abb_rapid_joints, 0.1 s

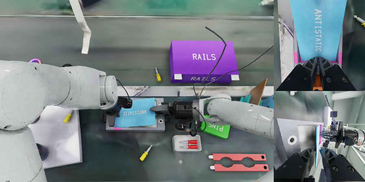R joints 15 -33 -61 -106 -38 -22 -38, 347 -65 73, 9 94 -34, -1 34 94, 16. L joints 133 88 -108 -114 -98 10 -20, 336 75 40, 0 -14 -99, -100 -1 0, 0. Camera 96 -2 859, 38 0 -92, 1 -100 1
T_ROB_R: MoveAbsJ [14.7,-32.8,-61.0,-105.8,-38.2,-22.1,-38.1], vmax, fine, tool0;
T_ROB_R: g_MoveTo 15.6;
T_ROB_L: MoveAbsJ [133.3,87.7,-108.4,-114.1,-98.5,10.4,-19.6], vmax, fine, tool0;
T_ROB_L: g_MoveTo 0.0;

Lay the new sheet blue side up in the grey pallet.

T_ROB_R: MoveAbsJ [14.7,-32.7,-61.1,-105.6,-38.3,-22.2,-38.3], vmax, fine, tool0;
T_ROB_R: g_MoveTo 16.4;
